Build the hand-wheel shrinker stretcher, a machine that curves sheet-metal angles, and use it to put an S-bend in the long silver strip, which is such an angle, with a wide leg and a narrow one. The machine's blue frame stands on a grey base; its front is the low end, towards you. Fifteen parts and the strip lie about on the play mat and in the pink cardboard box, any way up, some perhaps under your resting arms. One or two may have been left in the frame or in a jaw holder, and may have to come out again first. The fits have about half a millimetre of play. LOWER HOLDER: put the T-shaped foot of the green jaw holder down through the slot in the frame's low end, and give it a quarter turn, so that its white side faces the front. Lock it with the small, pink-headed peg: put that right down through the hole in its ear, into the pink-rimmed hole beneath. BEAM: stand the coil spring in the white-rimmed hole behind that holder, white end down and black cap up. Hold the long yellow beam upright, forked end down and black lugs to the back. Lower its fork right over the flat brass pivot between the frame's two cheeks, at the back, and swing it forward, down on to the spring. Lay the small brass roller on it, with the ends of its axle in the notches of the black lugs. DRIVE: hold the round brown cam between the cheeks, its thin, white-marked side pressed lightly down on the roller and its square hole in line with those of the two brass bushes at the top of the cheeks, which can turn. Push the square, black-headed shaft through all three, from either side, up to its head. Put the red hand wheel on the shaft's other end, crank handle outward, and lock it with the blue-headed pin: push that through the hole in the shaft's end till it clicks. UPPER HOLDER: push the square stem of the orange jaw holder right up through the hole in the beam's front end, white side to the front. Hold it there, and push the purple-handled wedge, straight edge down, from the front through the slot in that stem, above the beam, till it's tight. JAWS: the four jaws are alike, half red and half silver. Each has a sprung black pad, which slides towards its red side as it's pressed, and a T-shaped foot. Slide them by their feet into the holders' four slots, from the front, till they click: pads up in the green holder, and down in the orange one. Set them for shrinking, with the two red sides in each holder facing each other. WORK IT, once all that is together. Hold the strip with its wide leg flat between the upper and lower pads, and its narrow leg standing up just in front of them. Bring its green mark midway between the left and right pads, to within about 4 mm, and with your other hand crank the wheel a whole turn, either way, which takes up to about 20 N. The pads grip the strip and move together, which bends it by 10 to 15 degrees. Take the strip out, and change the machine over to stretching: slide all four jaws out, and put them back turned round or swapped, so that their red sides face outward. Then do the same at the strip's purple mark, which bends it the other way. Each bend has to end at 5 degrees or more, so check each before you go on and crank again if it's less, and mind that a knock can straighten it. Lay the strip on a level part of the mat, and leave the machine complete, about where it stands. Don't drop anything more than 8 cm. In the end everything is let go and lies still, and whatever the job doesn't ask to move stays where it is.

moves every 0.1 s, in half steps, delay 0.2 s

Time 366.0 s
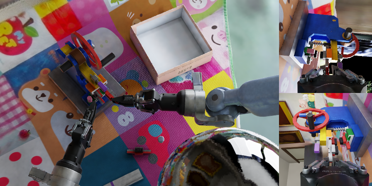C567 R488745349400505503505600493010e634684340 L477744347528504596494400506017e413696210

R497502507
R497502507
R497502507
R497502507
R497502507
R497502507
R497502507
R497502507
R503500504
R507500499
R509500495
R507502494
R503504495
R502504496
R498504499
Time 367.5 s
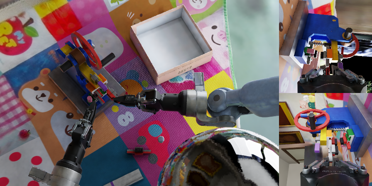C567 R489745349400505504505600493010e635683340 L477744347528504596494400506017e413696210

R494504504
R492506507
R490506511
R494506508
R497504507
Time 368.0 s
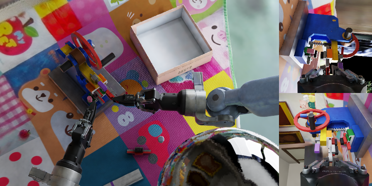C567 R489745349400505504504600493010e634684340 L477744347528504596494400506017e413696210

hold
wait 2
R494500508
R487500514
R487500514
